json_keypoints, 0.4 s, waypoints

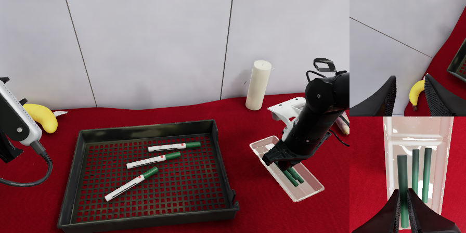R 341 -262 62, 11 5 -99, 35 -94 0, 8. L 337 249 312, 92 -18 -34, -38 -47 -79, 34. Camera -16 6 570, 73 -4 -69, -8 -100 -3
{"right": {"points": [326.9, -268.2, 181.4, 335.6, -249.4, 62.4, 345.5, -275.6, 62.2]}, "left": {"points": [226.5, 270.6, 352.5, 326.9, 236.2, 290.3, 347.7, 261.7, 333.3]}}

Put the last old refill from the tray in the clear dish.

{"right": {"points": [331.8, -268.8, 173.0, 340.7, -253.9, 53.9, 347.3, -272.8, 53.7]}, "left": {"points": [226.4, 270.6, 352.5, 326.9, 236.2, 290.3, 347.6, 261.7, 333.2]}}
